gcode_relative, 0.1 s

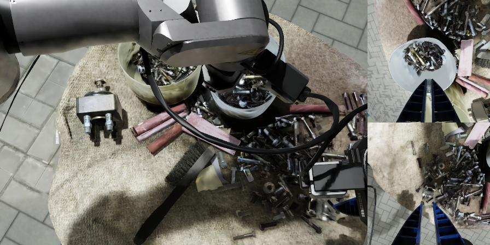R 302 -212 128, -5 17 -98, 97 25 0, 19. L 471 -18 143, 23 -11 -97, -91 34 -26, 8. Camera 134 -5 767, 34 8 -94, 22 -98 0

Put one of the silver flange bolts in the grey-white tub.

T1 G91 G1 X0.0 Y0.0 Z0.0 A0.0 B0.0 C0.0 S17.8
T2 G91 G1 X1.9 Y-2.7 Z-3.5 A0.0 B0.0 C0.0 S0.0
